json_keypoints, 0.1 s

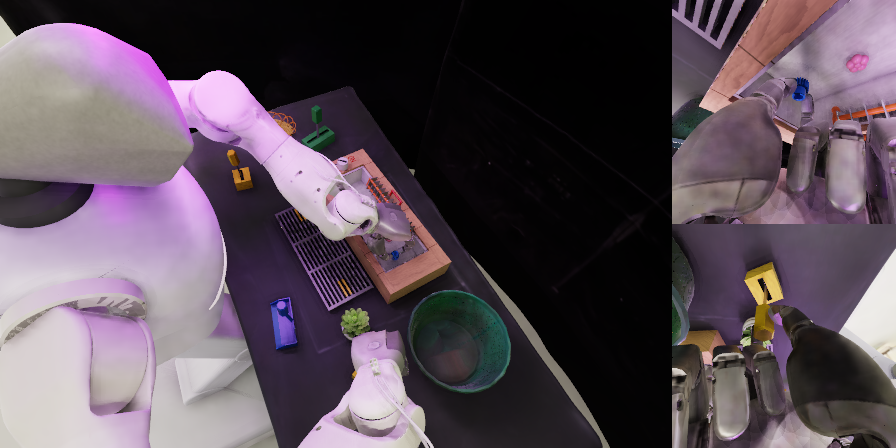R 336 -318 116, 10 -6 -99, -66 -75 -2, 19, tips -46 -82 197, -43 -108 196, -26 -77 97, -6 -79 92, 12 -86 83. L 538 -104 38, 8 -12 -99, 100 3 8, 14, tips -43 85 192, -42 109 193, -27 81 94, -5 83 90, 13 89 80. Camera 208 -429 891, 24 47 -85, 89 -46 0
{"right": {"points": [324.0, -309.9, 234.7, 349.0, -303.1, 116.0, 323.7, -332.1, 115.2], "thumb": [-45.9, -81.7, 196.7], "index": [-43.2, -107.9, 195.5], "middle": [-26.3, -77.1, 96.5], "ring": [-6.3, -78.7, 91.9], "little": [12.1, -85.8, 82.7]}, "left": {"points": [528.1, -89.5, 156.6, 554.8, -103.0, 39.2, 521.4, -104.1, 36.5], "thumb": [-43.3, 84.9, 192.0], "index": [-42.0, 109.1, 192.6], "middle": [-27.1, 81.1, 94.5], "ring": [-5.3, 82.8, 90.1], "little": [12.7, 88.9, 79.6]}}

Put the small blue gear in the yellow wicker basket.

{"right": {"points": [324.0, -309.9, 234.9, 342.7, -309.9, 115.9, 329.6, -324.9, 115.5], "thumb": [-45.8, -81.7, 196.7], "index": [-43.2, -107.8, 195.5]}, "left": {"points": [524.5, -92.2, 191.6, 544.6, -106.0, 73.6, 524.6, -106.7, 72.0]}}
